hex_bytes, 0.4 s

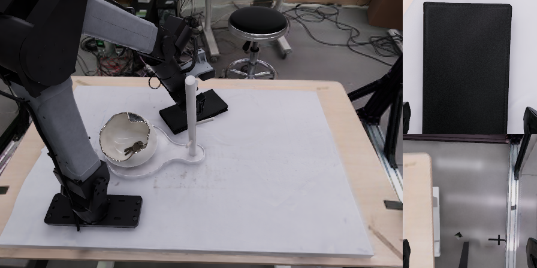R 624 245 479, 2 88 47, 100 1 -5, 98. L -28 504 535, 35 91 22, 52 0 -85, 97. Camera 563, 1 77 63, 100 -1 0

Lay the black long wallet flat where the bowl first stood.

8008008008008008000007FF81A8FE7FE803810000
